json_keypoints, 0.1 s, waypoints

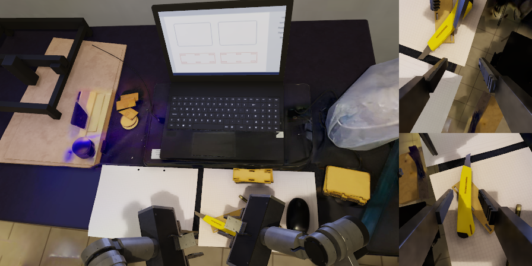R 463 92 41, 15 56 -81, 97 -25 1, 35. L 410 156 54, 15 -35 -93, -92 -40 0, 45. Camera 378 28 809, 39 20 -90, 14 -98 -15
{"right": {"points": [445.7, 24.3, 138.2, 436.7, 98.8, 40.6, 490.3, 85.1, 40.9]}, "left": {"points": [391.4, 197.7, 165.0, 380.1, 143.3, 53.8, 439.5, 169.0, 54.1]}}

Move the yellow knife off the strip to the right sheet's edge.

{"right": {"points": [445.5, 25.6, 137.6, 435.4, 100.5, 40.2, 489.8, 86.6, 40.1]}, "left": {"points": [389.0, 198.6, 164.4, 378.4, 143.7, 53.3, 437.8, 170.8, 53.4]}}
